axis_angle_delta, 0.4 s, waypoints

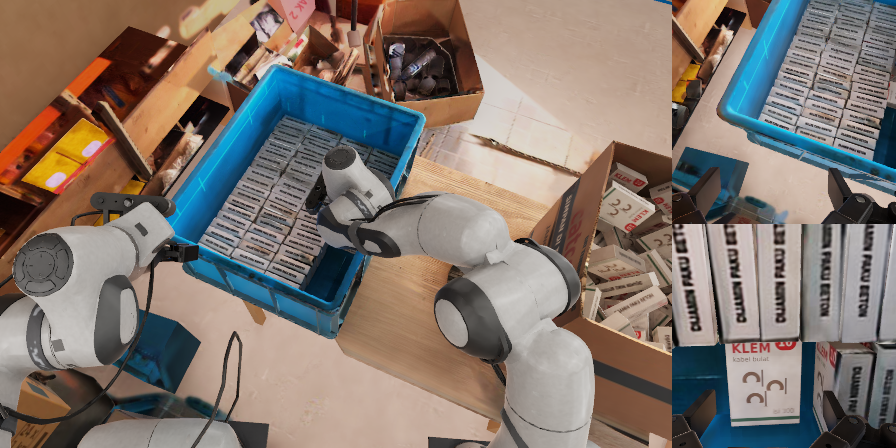R 587 11 68, 5 -11 -99, 93 -34 9, 88. L 348 364 391, 47 0 -88, -1 -100 -1, 88. Camera 21 27 1152, 47 2 -88, 7 -100 1

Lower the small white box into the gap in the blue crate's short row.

right position: -0.9 0.2 13.6; rotation: -0.09 0.98 0.19 1.1
